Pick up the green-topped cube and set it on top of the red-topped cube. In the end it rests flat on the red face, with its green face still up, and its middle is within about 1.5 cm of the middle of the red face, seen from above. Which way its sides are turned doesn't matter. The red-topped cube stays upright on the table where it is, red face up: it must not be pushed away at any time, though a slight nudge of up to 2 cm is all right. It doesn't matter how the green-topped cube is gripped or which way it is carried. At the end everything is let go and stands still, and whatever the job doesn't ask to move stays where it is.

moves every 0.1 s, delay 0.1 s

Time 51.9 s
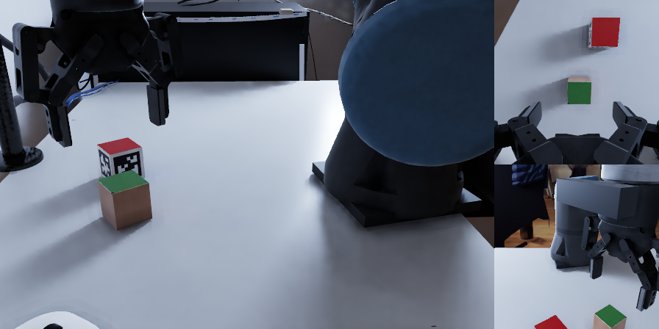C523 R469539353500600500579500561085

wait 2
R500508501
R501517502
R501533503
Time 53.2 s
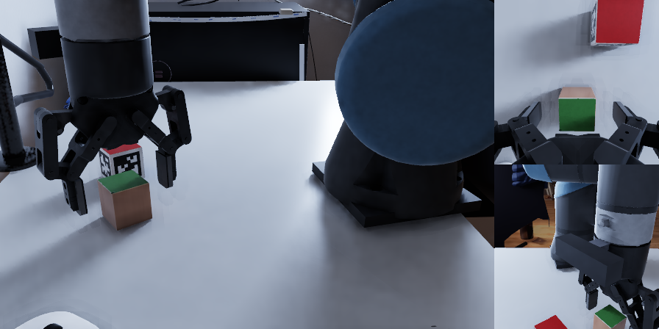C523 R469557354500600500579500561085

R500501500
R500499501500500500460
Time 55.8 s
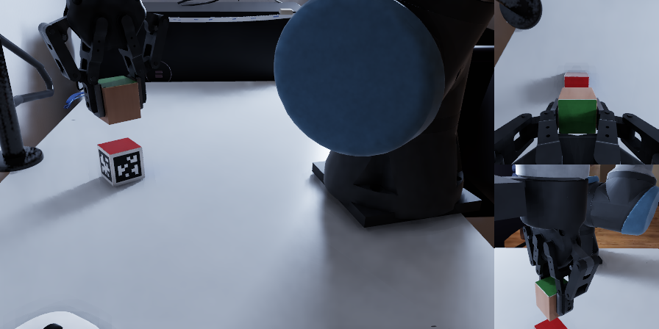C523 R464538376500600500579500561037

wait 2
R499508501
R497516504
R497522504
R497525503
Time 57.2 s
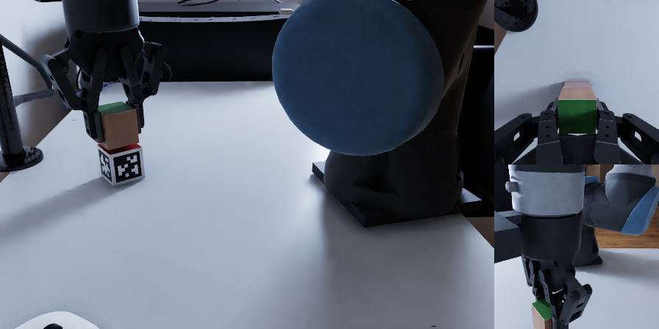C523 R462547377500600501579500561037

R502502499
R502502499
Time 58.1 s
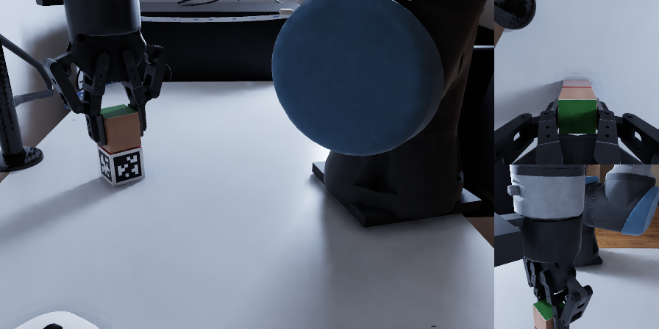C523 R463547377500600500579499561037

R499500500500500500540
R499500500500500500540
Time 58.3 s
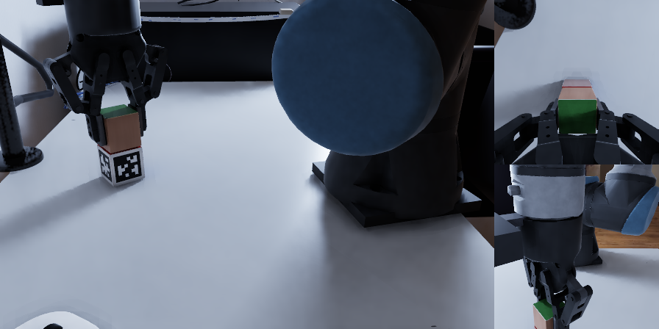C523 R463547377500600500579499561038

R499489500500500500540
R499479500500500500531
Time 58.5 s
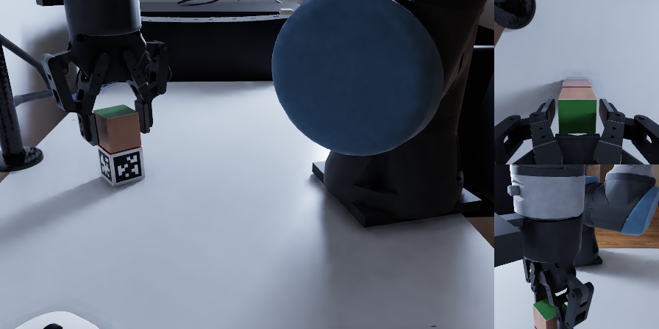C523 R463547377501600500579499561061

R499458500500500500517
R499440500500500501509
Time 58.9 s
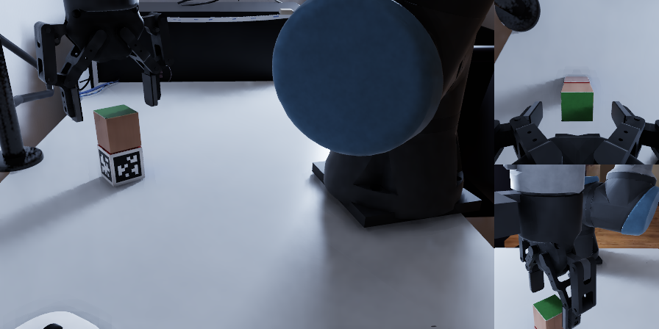C523 R463540377501600500579499561084

R500454500
R500469500
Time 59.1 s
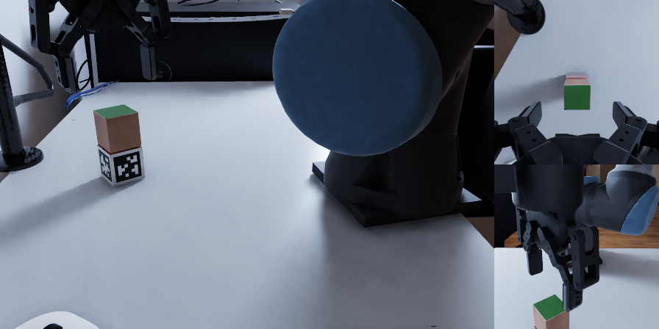C523 R463532377500600500579500561085

R499482500
R499491500
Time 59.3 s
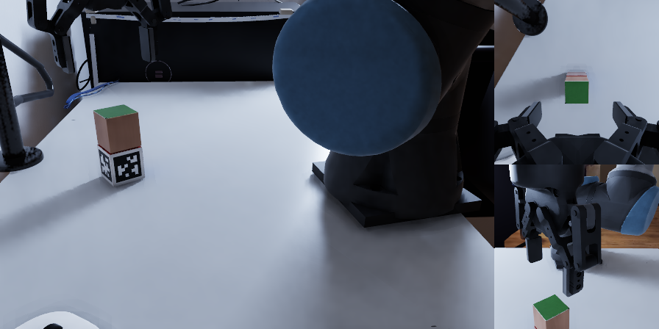C523 R463528377500600500579500561085

R499496501
hold
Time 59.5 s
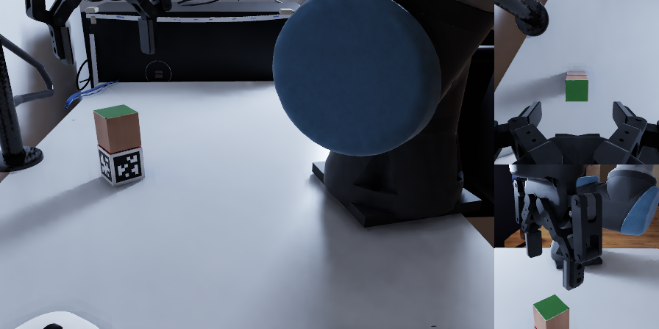C523 R463526377500600500579500561085

hold
R499503500
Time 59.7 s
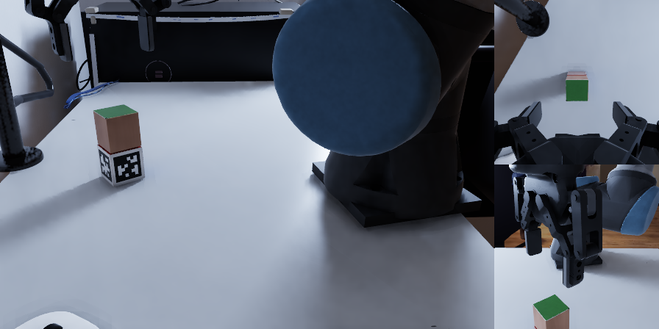C523 R463525377500600500579500561085

R500503500
R500503500
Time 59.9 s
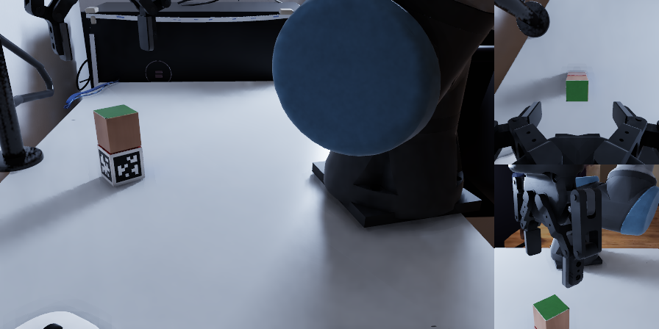C523 R463525377500600500579500561085

R501503499
R501502499
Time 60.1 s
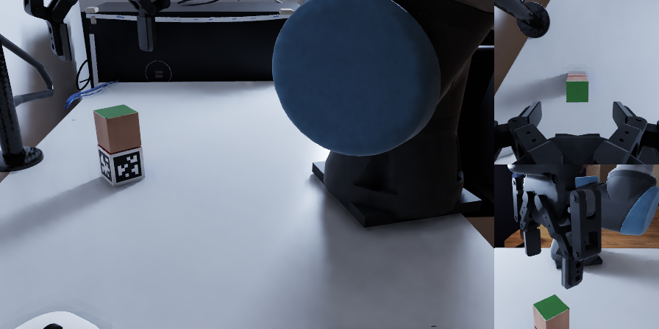C523 R462526377500600500579500561085

hold
hold
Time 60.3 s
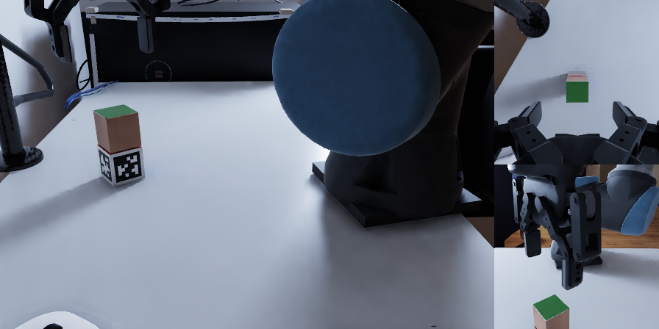C523 R463526377500600500579500561085

hold
hold
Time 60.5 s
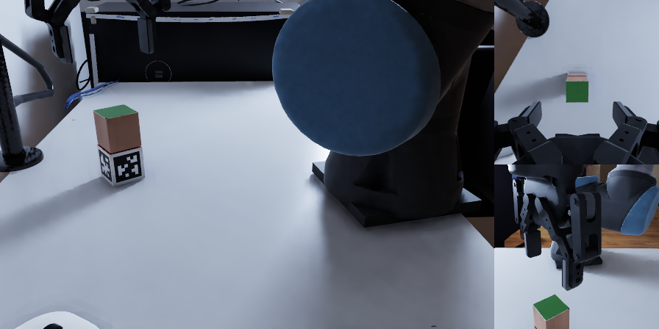C523 R463526377500600500579500561085

hold
hold
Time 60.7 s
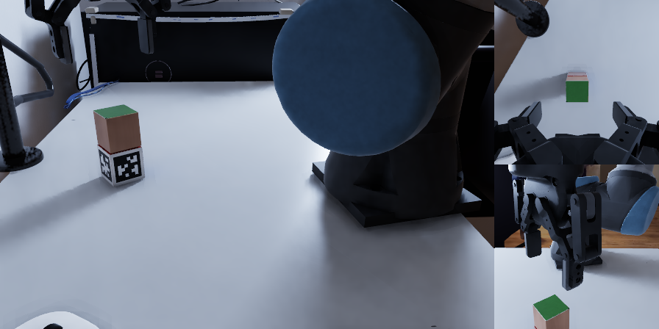C523 R463526377500600500579500561085

hold
hold
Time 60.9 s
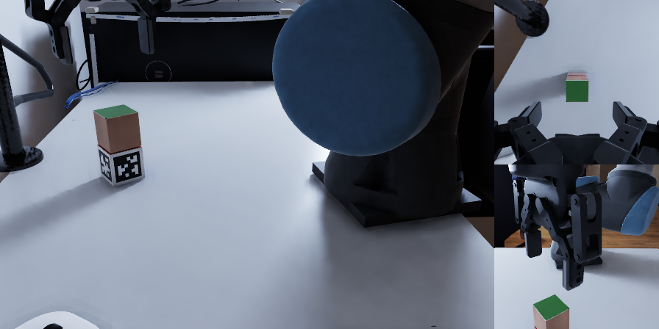C523 R463526377500600500579500561085

hold
hold
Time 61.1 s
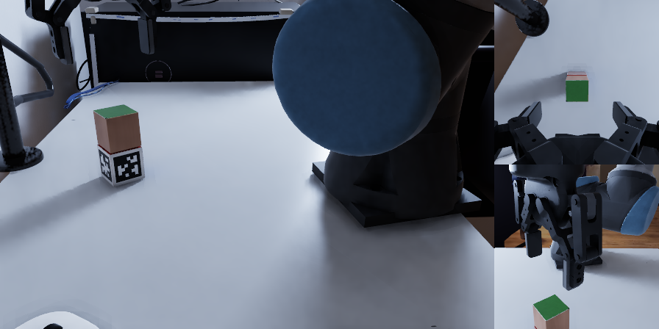C523 R463526377500600500579500561085

hold
hold
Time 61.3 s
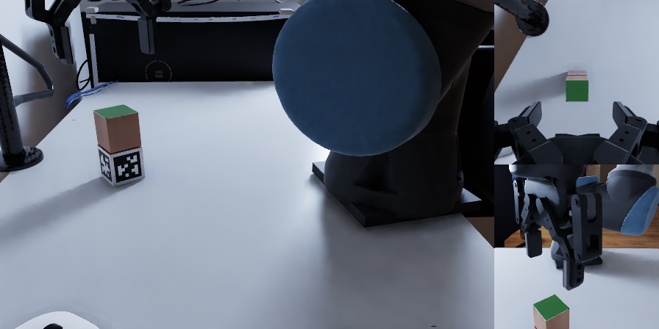C523 R463526377500600500579500561085

hold
hold
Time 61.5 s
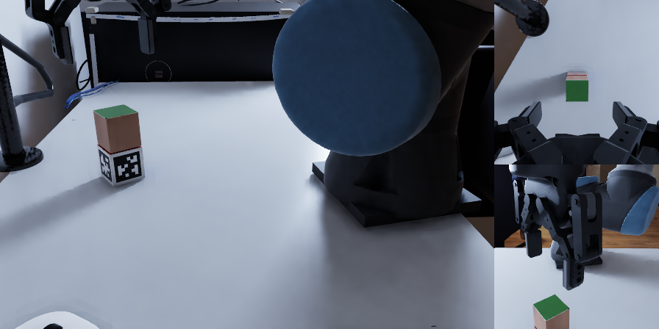C523 R463526377500600500579500561085

done
